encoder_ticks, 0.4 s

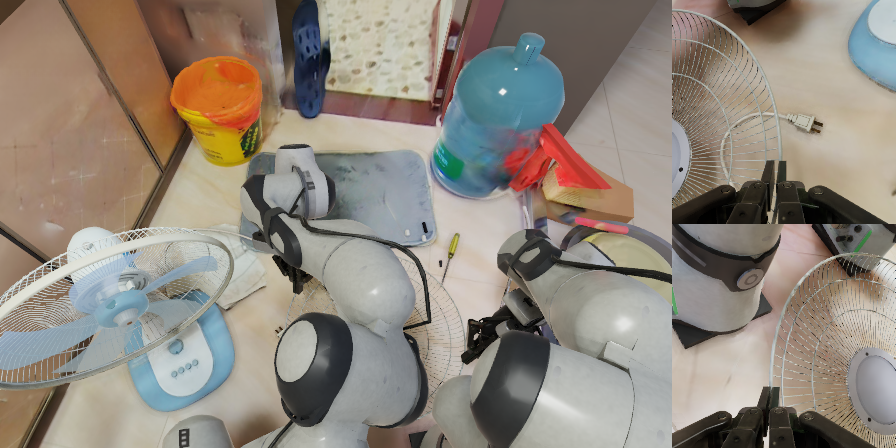R joints -58 -17 19 -162 23 107 153, 183 -292 146, -25 60 -76, 54 74 41, 4. L joints 98 -48 -108 -111 -39 87 -134, 410 63 145, -53 12 -84, 52 83 -21, 6. Camera 19 33 1080, 51 -8 -86, -16 -99 0
1387,1852,2262,203,2309,3261,3787,4,3166,1498,820,786,1600,3039,524,6

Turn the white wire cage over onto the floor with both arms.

1383,1912,2264,190,2316,3356,3773,0,3177,1476,781,777,1562,3075,549,0
